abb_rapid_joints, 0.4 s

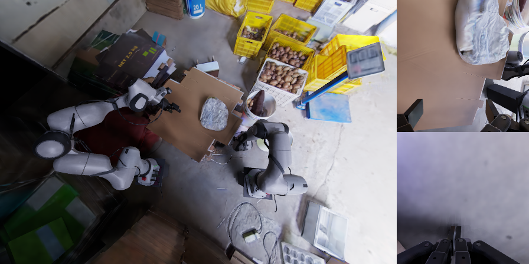R joints 5 80 4 -119 -4 196 62, 350 -360 13, -6 8 -99, -79 -61 0, 4. L joints 87 45 -105 -140 15 133 -22, 429 232 614, -8 -54 -84, -13 -83 54, 88. Camera 63 -2 1476, 25 6 -97, 10 -99 -3
T_ROB_R: MoveAbsJ [5.2,79.9,4.2,-118.7,-4.2,195.7,61.6], vmax, fine, tool0;
T_ROB_R: g_MoveTo 4.4;
T_ROB_L: MoveAbsJ [86.6,44.7,-105.2,-140.3,14.8,132.9,-22.5], vmax, fine, tool0;
T_ROB_L: g_MoveTo 88.4;

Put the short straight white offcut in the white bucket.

T_ROB_R: MoveAbsJ [3.8,76.6,4.6,-122.6,-3.9,196.2,62.3], vmax, fine, tool0;
T_ROB_R: g_MoveTo 0.0;
